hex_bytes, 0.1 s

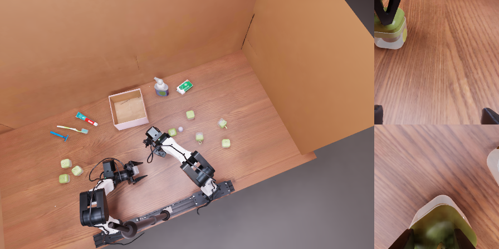R -140 1369 286, -15 99 5, 39 1 92, 27. L -241 1377 172, 85 41 33, 37 -1 -93, 69. Camera 1429, 0 95 30, 100 0 0

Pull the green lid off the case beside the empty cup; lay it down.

800800800800800800B758008008008028007F63C1
